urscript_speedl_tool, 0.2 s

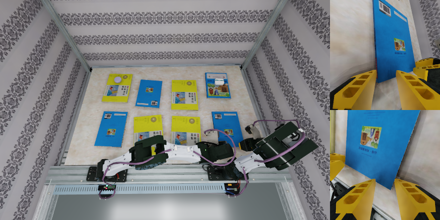R 418 826 244, -44 88 20, 89 39 25, 39. L 284 821 250, 53 65 54, 82 -57 -12, 38. Camera 848, -1 87 49, 100 1 0

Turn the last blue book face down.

speedl(in_tool([0.038, 0.005, -0.055, -0.08, 0.01, 0.01]), a=5) # right
rq_move(151) # right
speedl(in_tool([0.043, -0.032, -0.033, 0.21, 0.00, 0.20]), a=5) # left
rq_move(153) # left
